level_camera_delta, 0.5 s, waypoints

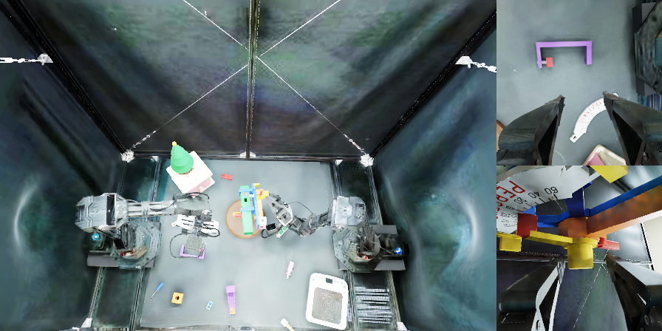R 94 1029 368, -73 -50 46, 8 -73 -68, 42. L -192 1113 239, -30 92 -25, -95 -28 13, 40. Camera 1256, 2 90 44, 100 -2 0

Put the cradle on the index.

R523519485500501498501 L500500500500500500501
